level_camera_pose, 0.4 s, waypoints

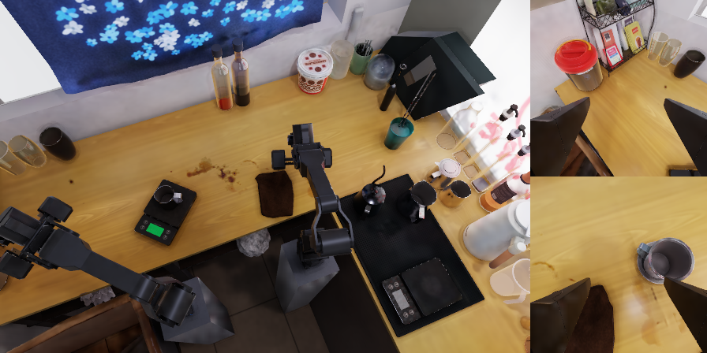R 112 1056 570, -2 87 50, 100 0 4, 86. L -573 852 255, -72 62 31, 40 1 91, 86. Camera 1143, 0 90 43, 100 0 0
R528764393498587550600500504086 L357713314428562531540501591086

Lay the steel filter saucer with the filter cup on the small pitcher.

R543769385506588548599499490086
